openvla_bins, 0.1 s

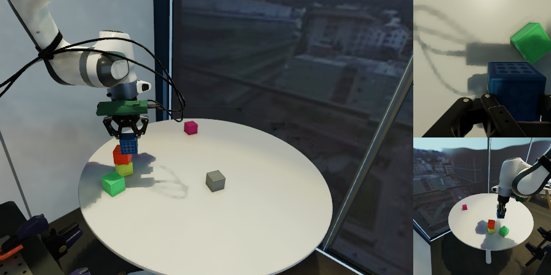R -260 17 795, -6 87 48, -98 4 -21, 44. Camera 578, 8 -88 -47

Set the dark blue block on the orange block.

124 125 133 128 128 128 13
